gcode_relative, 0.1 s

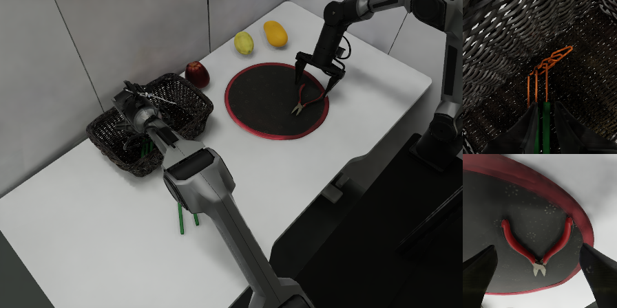R 351 -256 40, -7 34 -94, -99 -17 1, 87. L 555 178 35, 24 -23 -94, -65 -76 2, 17. Camera -14 451 839, 38 -39 -84, -71 -71 1

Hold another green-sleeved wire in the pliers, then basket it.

T1 G91 G1 X0.3 Y0.0 Z-2.5 A0.0 B0.0 C0.0 S87.9
T2 G91 G1 X-4.7 Y-0.3 Z12.9 A-0.3 B-0.2 C-0.1 S22.1
